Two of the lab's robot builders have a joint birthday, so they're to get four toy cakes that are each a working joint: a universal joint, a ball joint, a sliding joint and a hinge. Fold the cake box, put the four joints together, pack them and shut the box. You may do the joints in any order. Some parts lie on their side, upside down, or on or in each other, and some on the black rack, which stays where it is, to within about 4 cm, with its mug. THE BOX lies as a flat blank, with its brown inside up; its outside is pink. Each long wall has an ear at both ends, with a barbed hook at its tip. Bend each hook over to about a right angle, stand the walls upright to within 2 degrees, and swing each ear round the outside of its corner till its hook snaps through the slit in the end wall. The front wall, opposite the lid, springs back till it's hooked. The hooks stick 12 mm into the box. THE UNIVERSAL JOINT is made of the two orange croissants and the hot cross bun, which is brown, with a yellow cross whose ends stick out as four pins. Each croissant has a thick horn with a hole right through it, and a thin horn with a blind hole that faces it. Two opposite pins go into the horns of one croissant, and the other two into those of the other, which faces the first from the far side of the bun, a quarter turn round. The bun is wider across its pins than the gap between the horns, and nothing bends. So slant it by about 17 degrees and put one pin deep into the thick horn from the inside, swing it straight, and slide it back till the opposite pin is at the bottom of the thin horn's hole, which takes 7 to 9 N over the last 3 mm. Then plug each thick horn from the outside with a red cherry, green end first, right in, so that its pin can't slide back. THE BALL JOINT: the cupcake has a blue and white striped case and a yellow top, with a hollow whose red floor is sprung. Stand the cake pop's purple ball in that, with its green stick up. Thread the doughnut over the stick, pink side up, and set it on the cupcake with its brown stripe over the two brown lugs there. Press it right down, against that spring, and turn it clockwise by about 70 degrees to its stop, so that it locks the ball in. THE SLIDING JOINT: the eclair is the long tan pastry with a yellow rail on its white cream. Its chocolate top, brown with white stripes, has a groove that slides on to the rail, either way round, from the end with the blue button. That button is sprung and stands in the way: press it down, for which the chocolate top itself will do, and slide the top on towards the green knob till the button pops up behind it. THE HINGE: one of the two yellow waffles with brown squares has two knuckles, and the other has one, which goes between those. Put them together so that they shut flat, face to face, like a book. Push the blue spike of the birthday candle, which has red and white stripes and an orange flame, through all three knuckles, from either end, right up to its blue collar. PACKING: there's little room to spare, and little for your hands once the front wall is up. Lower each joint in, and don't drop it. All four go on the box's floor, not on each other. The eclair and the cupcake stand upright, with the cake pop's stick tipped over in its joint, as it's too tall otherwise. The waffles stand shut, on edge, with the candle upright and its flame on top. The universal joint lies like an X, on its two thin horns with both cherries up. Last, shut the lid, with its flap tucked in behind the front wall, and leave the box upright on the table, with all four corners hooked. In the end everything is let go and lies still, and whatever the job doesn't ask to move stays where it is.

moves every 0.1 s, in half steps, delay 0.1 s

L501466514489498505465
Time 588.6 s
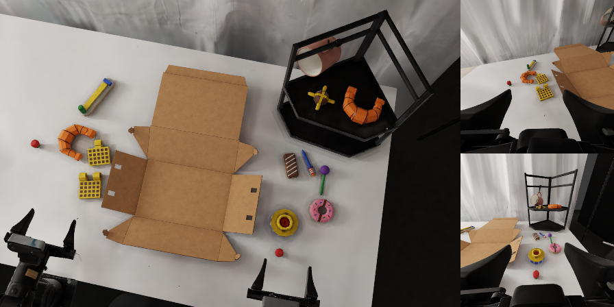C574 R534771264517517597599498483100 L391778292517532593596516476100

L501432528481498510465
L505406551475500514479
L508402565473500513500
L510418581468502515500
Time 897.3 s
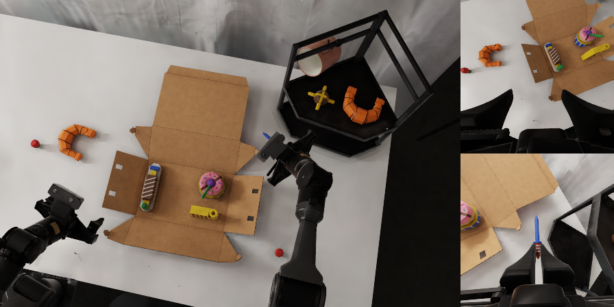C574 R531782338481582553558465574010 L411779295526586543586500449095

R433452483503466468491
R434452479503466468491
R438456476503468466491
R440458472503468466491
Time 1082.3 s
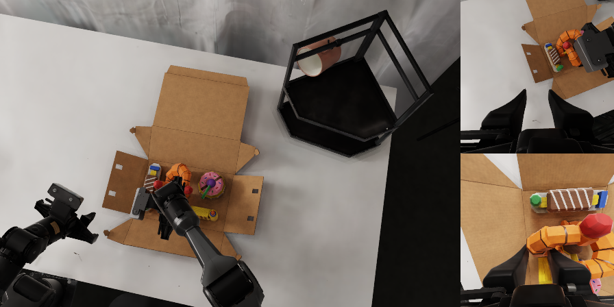C574 R461807299492600502518500598036 L411778295526586543586499450044

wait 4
R500502498500500500517 L494504516486494497487
R500502498500500500517 L491508533473490491487
R502480498500500500514 L487510547466490483493
R504456498 L489512551466492477500
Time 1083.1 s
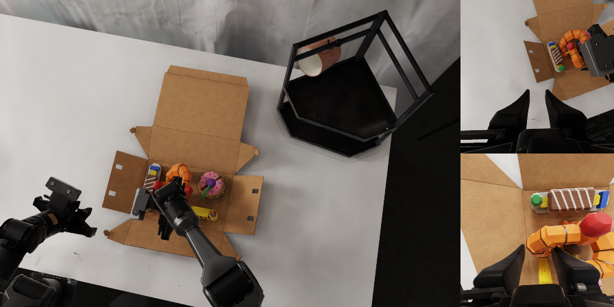C574 R461807299492600502518500598051 L409780299527590534589490456031

R506436497 L487516551471492469500
R506420499 L485518549473492465500
R516412506503506506500 L484522543476492461500
R525410512507510511500 L482526536478490462500
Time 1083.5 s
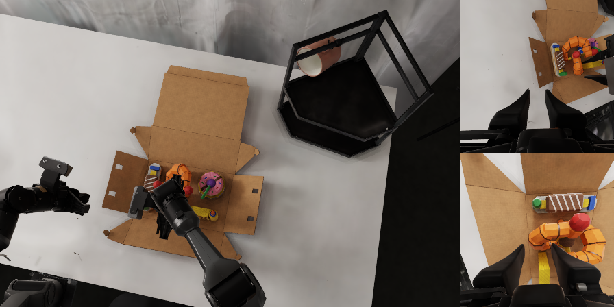C574 R461798299491600502517499598051 L405784307541589520588467466031

R542422526506520517500 L485528527482490462500
R556432540502528522500 L486528519483490464500
R555450537500526520500 L491522511489494471500
R559458534498528520500 L496524504489494471500
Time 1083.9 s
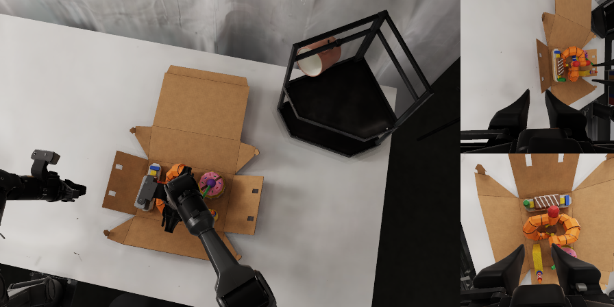C574 R468788305481598507530499595051 L402789311556582515582448476031

R565458532498530520500 L500526498487492469500
R556464524496526518500 L503524494489494473500
R564470520494528520479 L515526485487496471500
R573474515494530522479 L526528476483500466500
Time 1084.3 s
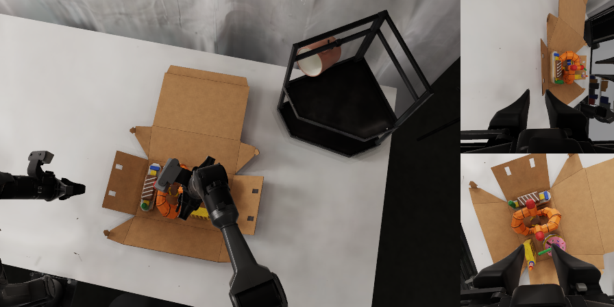C574 R477783310473596510544504590041 L402793312566574513575436483031

R561480510494524518489 L526522476485500470500
R564484506494524518500 L543526474486504479500
R568486503492528519500 L557532469487508485500
R558488500492524517500 L557532473489508489500
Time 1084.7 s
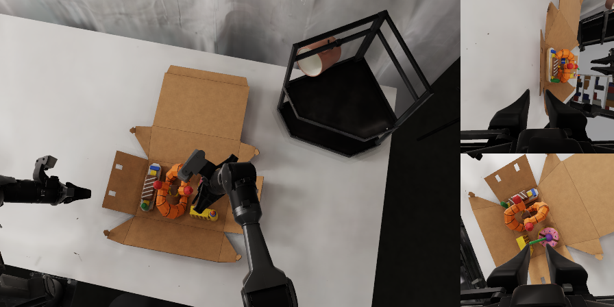C574 R488782312465593510556512582030 L407798308576565507565425489031

R567492496490528519500 L536522481495506493500
R571496491490532521500 L515510491
R580504482486538525500 L507504495
R579508477486540525500 L504502496
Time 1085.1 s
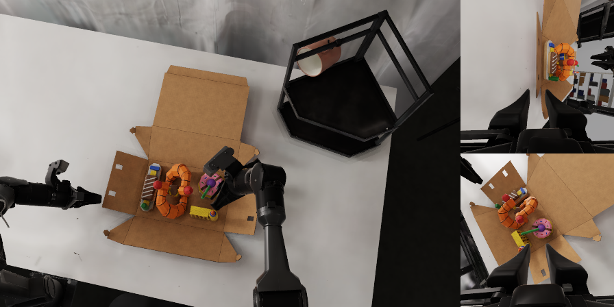C574 R499782311457589512569524569030 L411800306577563504563423489031

R573512473485538527500 L504502496
R567514470485538527500 L505502494
R560516466485538527500 L505502494
R554518463485538527500 L505502494
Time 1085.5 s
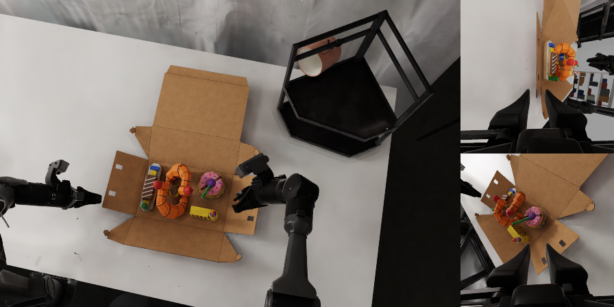C574 R511786306448584514577540549030 L411800306577563504563423489031

R546520460485538527500 L505502494
R542522460485536527500 L505502494
R536522457485536527500 L504502496
R533522455485536527500 L502502498
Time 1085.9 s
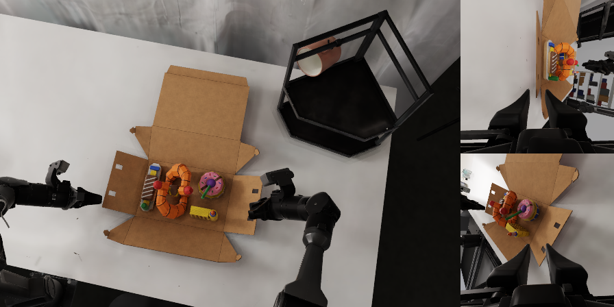C574 R518791299439578518579555527030 L412800306578563504563423489031

R525520452485536529500
R519520452485538529500
R512518455485536527500
R508514461488530523500
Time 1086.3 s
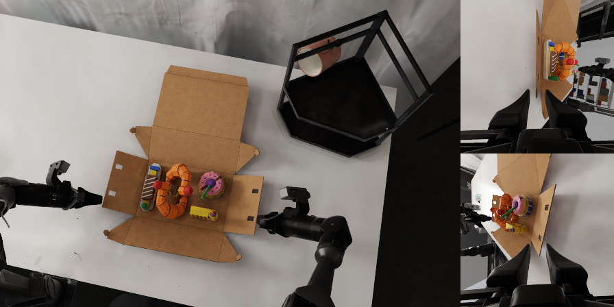C574 R522796291433570524573569504030 L412801306578563503563423489031

R505508468490524519500
R498508482495518514500
R491506491497512510500
R488506497499508506500
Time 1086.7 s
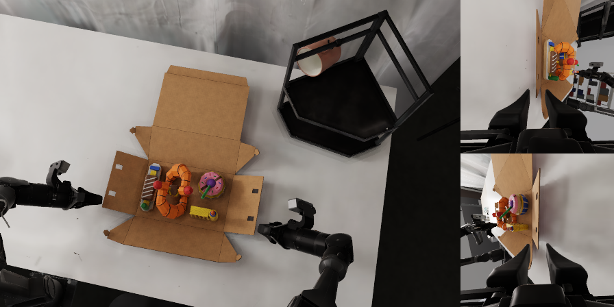C574 R521799286430566528567574492030 L412801306578563503563423489031

R490506499499506506500
R488508499499504506500
R486510499499504506500
R486510497499504506500
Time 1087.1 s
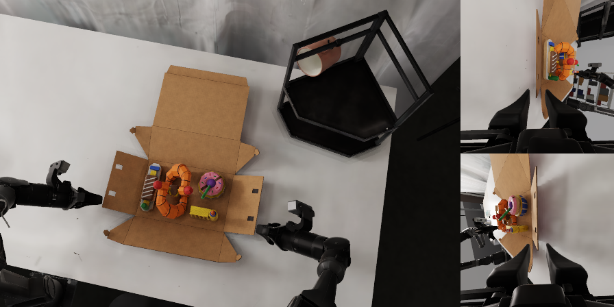C574 R520800286430565530565575489030 L412801306578563503563423489031

R488506497
R492502499
R494500499
R496500498
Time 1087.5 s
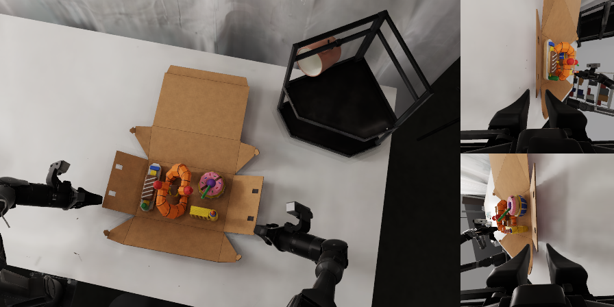C574 R520801286430564531565576489030 L412801306578563503563423489031

R496500498
R494498497
R494498497
R496498498
R496498498
R496498498
R496498498
R496498498
R494498497
R486506503 L510508501
R481512506 L516514502
R479514510 L520516502
R487512509 L514512501
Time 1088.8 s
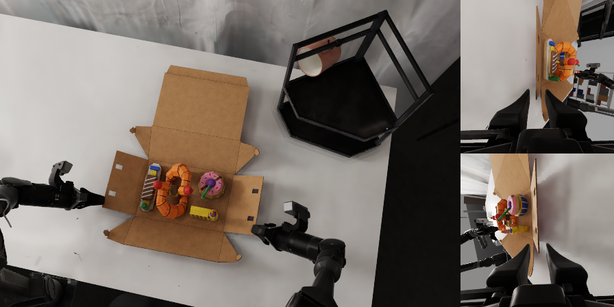C574 R517803287429563530563577489030 L414802306578563503563423489031

R491510507 L512510501
R491510505 L510510501
R489512507 L512510501
R487512507 L514510503
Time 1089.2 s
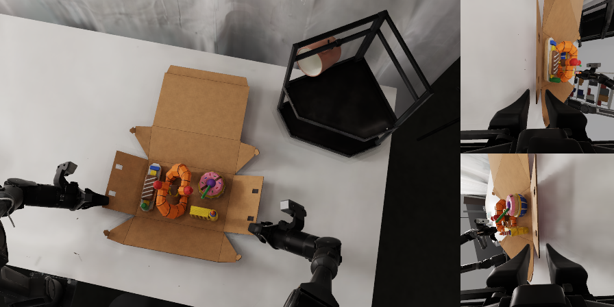C574 R515804288429563531563577489030 L416804306578563503563423489031

R487512507 L514510503
R491508505 L508508501
R496506504 L504504500
hold
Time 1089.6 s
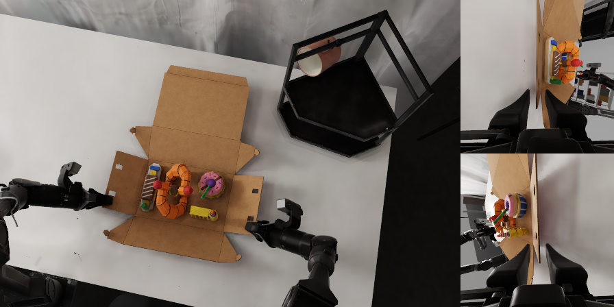C574 R514806289429563531563577488030 L417806306578563503563423489031

hold
hold
hold
R500500500498500500470 L500500500500498500469
R500500500498500500470 L500500500500498500469
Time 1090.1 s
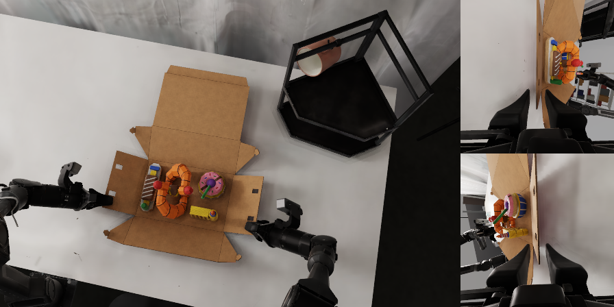C574 R514806289429564531563576489016 L418806306578563503563423489017

R500500500498500500484 L500500500500498500484
R502500500500500500495
R502500500500500498495
R502500500500500498495
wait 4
R494490501 L506490499
R488480503 L512480497
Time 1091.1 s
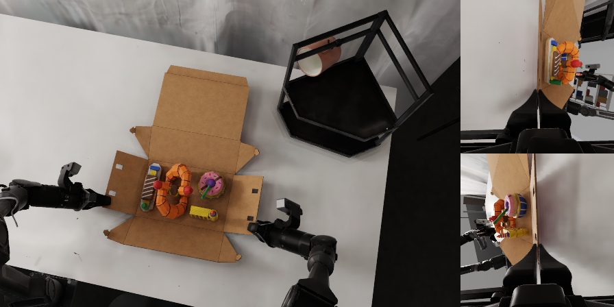C574 R514805289429563531563577488005 L418805306578562504563423491004

R482474502497500490496 L518474496503502512497
R478472504496500480496 L522470496504502522497
R477474506493500467500 L527470495505502533498
R475474506492502459500 L529470493506500539498
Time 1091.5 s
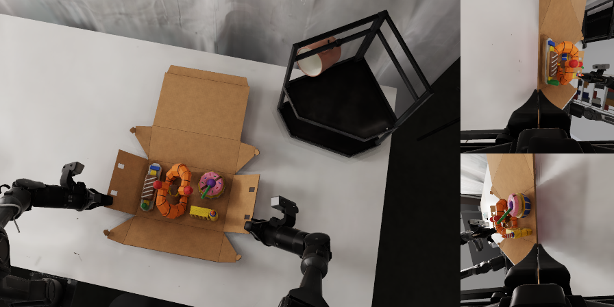C574 R510801290436571530571570487003 L421802305570571506571431488003

R473476505492502455500 L529472493506500543498
R471476505492502455498 L529476495506500545498
R471478505492502455498 L529478495506498547499
R469480507492502455498 L531480495506498547499
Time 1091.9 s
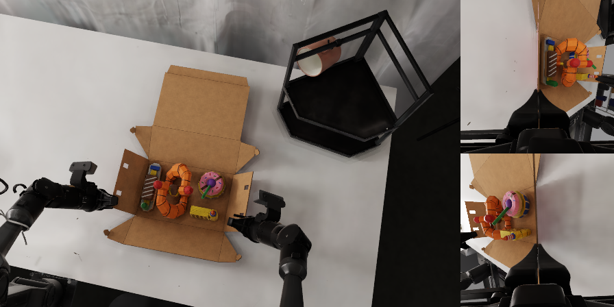C574 R506798291457586526586548484003 L425798305550586510586451485003

R467482507490502455498 L531484493506498547499
R467484507491502453498 L531484493506498547499
R478488504495502469498 L520490496505498531499
R480492504495502471498 L518492496503498528499
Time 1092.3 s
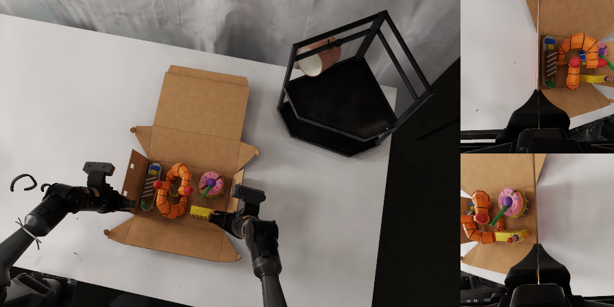C574 R502796291480596522596524482003 L430796304528595514595474483003

R480494502495500473498 L518492496503498528499
R478492504493502473498 L520492496503498530499
R486494503496502482498 L514494499502498522499
R488496503496502482498 L512496499502498520499
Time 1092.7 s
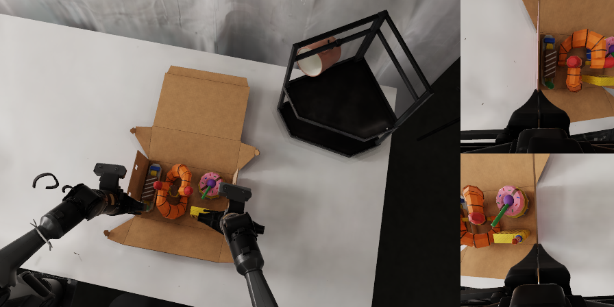C574 R499796292494598519598510482003 L433796303515598516598488483003

R485496505496502482498 L512496499502498520499
R483496504494500477498 L514496497502498524499
R483496504494500477498 L514496497504498524499
R488498503496502483498 L510498499502498518499
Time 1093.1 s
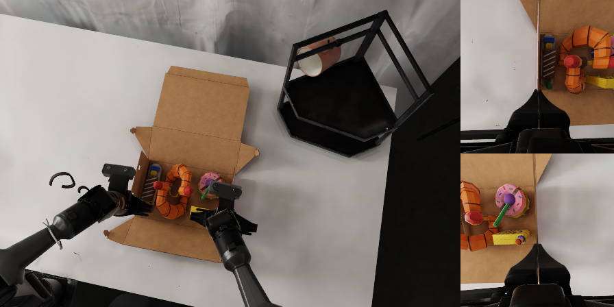C574 R497795292505598517598498482003 L435795303504598518598499483003

R494498501499502490498 L506498501501498512499
R498498502 L502498500501498506499
hold
L502498502
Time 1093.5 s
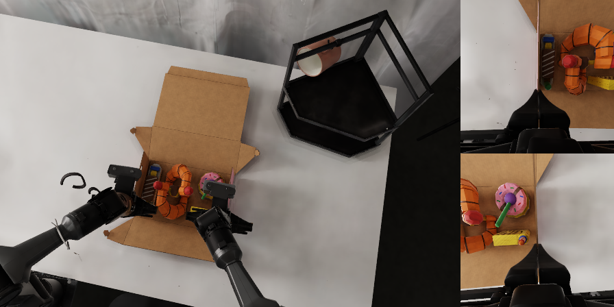C574 R496795292509598516598494482003 L435795303501598519598503483003

hold
hold
hold
hold
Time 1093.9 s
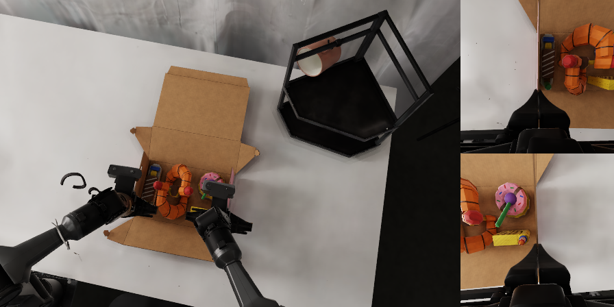C574 R496795292509598516598494482003 L435795302500598519598503483003

hold
L502498502
hold
hold
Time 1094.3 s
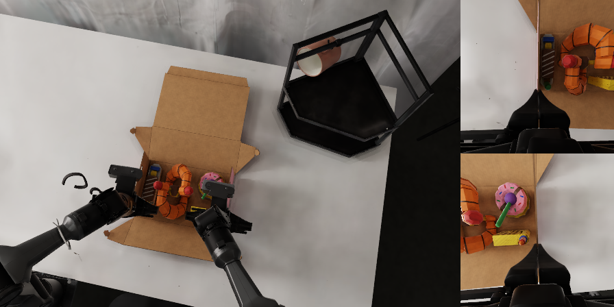C574 R496795292510598516598493482003 L436795302500598519598504483003

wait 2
R500498500500500502514 L500498502500500500515
R500498500500500502514 L500498502500500500515
R500500500500500500510 L500498502500500500510
L498498504
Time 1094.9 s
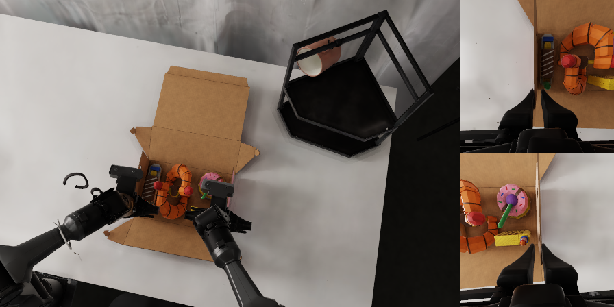C574 R495795293509598517598494482015 L436795302499598519598504482016

R500502496 L498498504
R502502496 L498498504
R501476492 L498470498
R499450488 L499442492
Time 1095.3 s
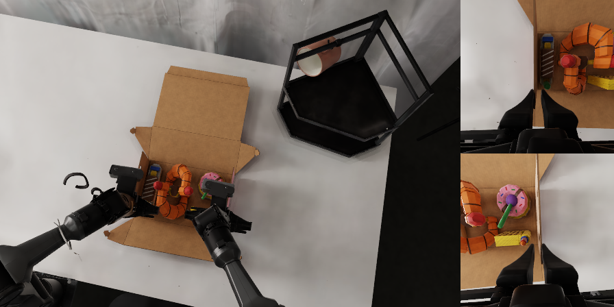C574 R495794293509598516598494481015 L436795302499598518598504483016

R521442486495502512500 L472438499493494491500
R544448482492504521500 L445446511488488483500
R546468484492504521500 L447464513486488483500
R555482475491504527500 L439476506484488478500
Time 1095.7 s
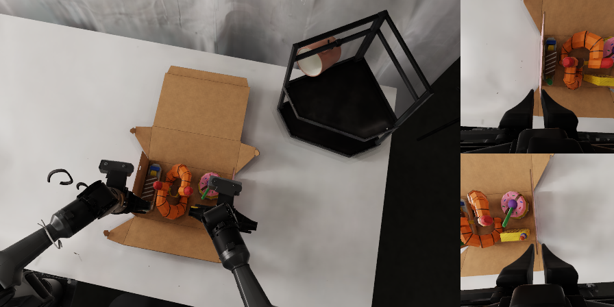C574 R499785292501599514597502477015 L430786304503599514599499487016

R563488468491504531500 L430484497482488474500
R549496471492502525500 L444490495486492479500
R542504462493502527500 L445498483484492476500
R543510450493504533500 L440506474483488470500
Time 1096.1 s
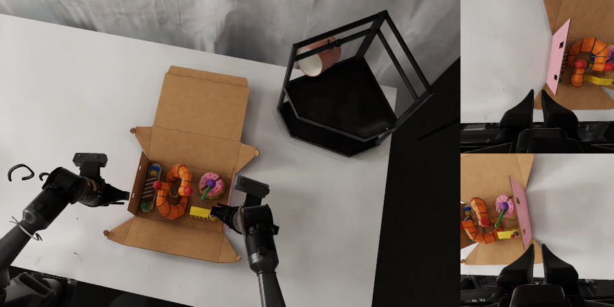C574 R508783289487598511595516472015 L420785304513599505599487493016

R542518440494508542514 L435514464480484462514
R534522437496510544514 L442518454480484458514
R520528436498512544507 L461522448484482456508
R512530437500512542500 L471524447486482454500
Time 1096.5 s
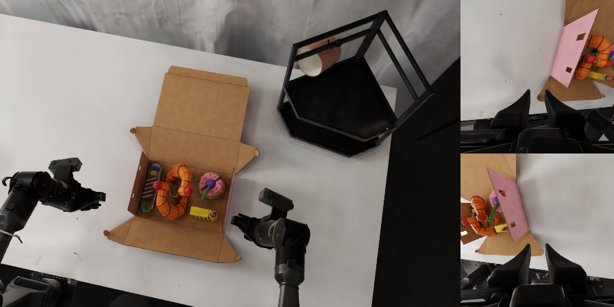C574 R516786280466593511586536463029 L410788298533594496594467505030

R500532438504514543500 L485524448490478455500
R494532441506516541500 L495522449494478455500
R485530446506520539500 L507518452496476457500
R480526454507518535500 L512514459500476462500
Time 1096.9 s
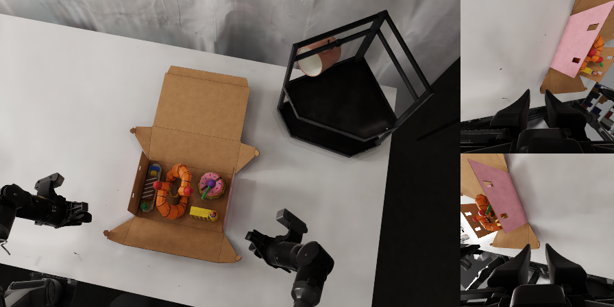C574 R516791271447583517571554454029 L407793289554584496583447519030

R481518466507514527500 L513510471501480470500
R480516480506508519500 L516510483502486478500
R477516488505504513500 L519510492502490484500
R479518492503504508500 L519510494501492488500
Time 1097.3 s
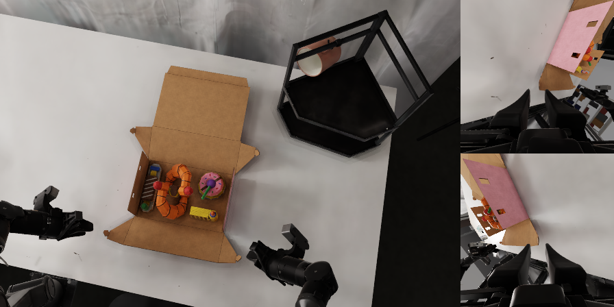C574 R514794268439576523560563451029 L409795285565576500574437524030

R482520494503504506500 L514514497501490490500
R484520494502504504500 L512516497499492492500
R482520494 L514516497499492492500
R482520494502502504500 L514514499499492494500
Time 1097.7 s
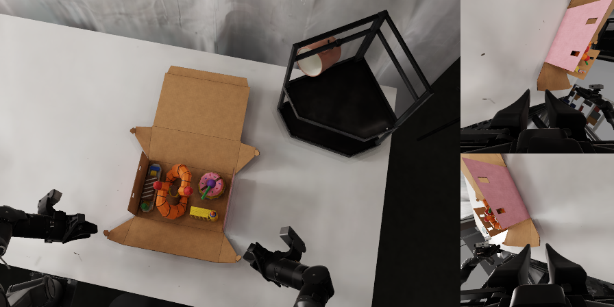C574 R512796268439575526557565450029 L411796284568573501570434526030

R484518494 L510512499501492494500
R491514493 L506508499500494496500
R493510493 L504506498
R493510491
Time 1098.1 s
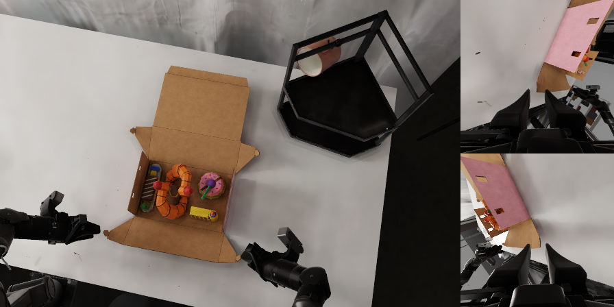C574 R511797268438574527556566450029 L413797284569572503569433527030

R493510491
R493510491
R495508491
R495508491
R495506493
